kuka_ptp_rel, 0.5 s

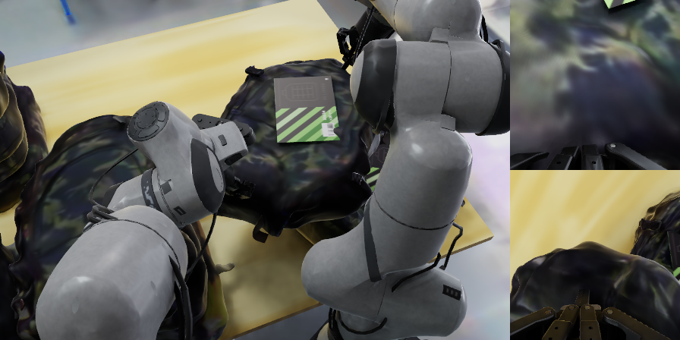R joints -64 14 9 -107 22 119 5, 412 -714 400, 30 20 -93, -90 -27 -35, 0. L joints -38 4 -14 -124 -28 141 38, 336 -263 400, -8 -41 -91, -94 -28 21, 0. Camera -77 119 1252, 41 -43 -81, -72 -69 0

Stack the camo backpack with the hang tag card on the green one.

R: PTP_REL {A1 -2.91, A2 2.88, A3 -2.74, A4 -0.47, A5 0.48, A6 2.15, A7 -3.42}
R: GRIP(0.2)
L: PTP_REL {A1 -2.65, A2 6.24, A3 -1.22, A4 3.09, A5 1.16, A6 3.14, A7 0.39}
L: GRIP(0.1)
